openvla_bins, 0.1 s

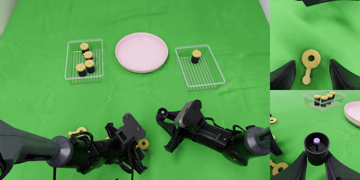R 82 82 686, -74 -24 63, 59 -69 42, 26. L 13 159 691, 55 8 83, 60 66 -46, 49. Camera 688, 0 -57 -82

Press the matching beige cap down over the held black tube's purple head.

128 128 128 128 128 128 33 128 128 128 128 128 128 127
